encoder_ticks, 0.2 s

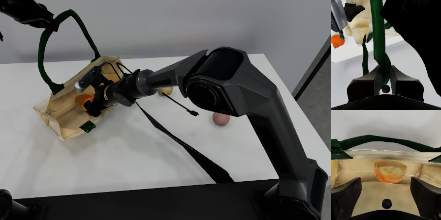R joints 47 133 -88 -13 2 9, 359 171 131, 49 58 -65, -80 59 -8, 73. L joints -3 88 -84 -19 56 33, 406 237 370, 56 -30 -77, 47 88 0, 14. Camera -119 -32 623, 65 -3 -76, -6 -100 0
2588,3562,1043,1895,2074,2154,73,2013,3047,1087,1837,2681,2418,14

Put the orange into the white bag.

2577,3420,1188,1900,2086,2152,99,2013,3047,1087,1837,2681,2418,0
